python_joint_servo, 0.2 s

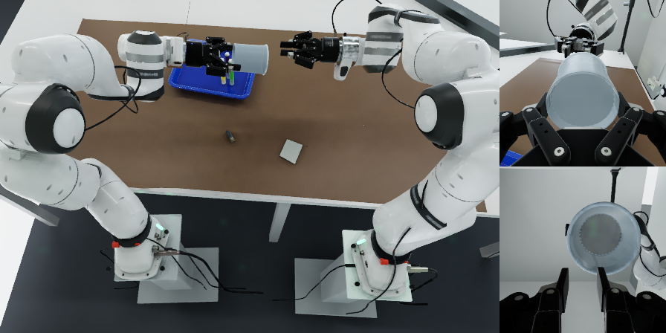R joints 14 5 -3 -126 98 95 47, 498 -39 312, -5 100 2, -100 -5 -1, 30. L joints -44 -15 27 -141 -90 117 123, 460 97 299, 12 -98 -17, -99 -14 8, 83. Camera -293 27 1073, 44 2 -90, 6 -100 1
right.servo_j([0.241, 0.086, -0.048, -2.196, 1.703, 1.665, 0.827])
right.gripper.move(0.030)
left.servo_j([-0.770, -0.267, 0.473, -2.459, -1.567, 2.035, 2.142])
left.gripper.move(0.083)

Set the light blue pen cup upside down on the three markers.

right.servo_j([0.225, 0.066, -0.062, -2.222, 1.663, 1.636, 0.831])
left.servo_j([-0.730, -0.334, 0.339, -2.408, -1.297, 2.327, 1.689])
left.gripper.move(0.043)
